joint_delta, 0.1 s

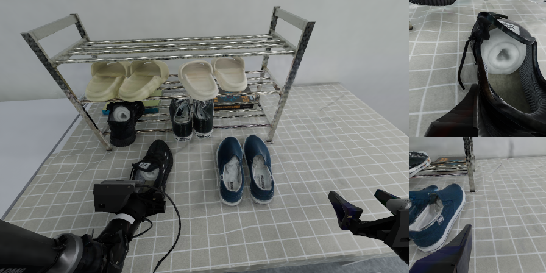R joints 1 1 0 -3 26 5, 169 -295 140, 93 -1 -36, -1 -100 -1, 100. L joints -49 92 -3 -46 -56 5, 254 213 52, 85 -4 -52, -6 -100 -1, 75. Camera 15 43 504, 70 -1 -71, -4 -100 -2

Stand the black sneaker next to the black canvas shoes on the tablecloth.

L500502500502498497475
